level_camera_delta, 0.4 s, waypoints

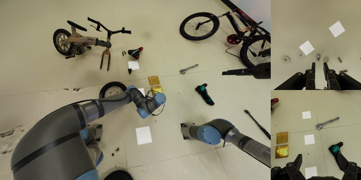R 600 386 272, 1 87 48, 100 -2 1, 87. L 164 754 120, 0 100 0, 45 0 89, 24. Camera 807, 3 93 37, 100 -3 0

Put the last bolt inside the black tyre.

R500500500500500500501 L488533506500503500499
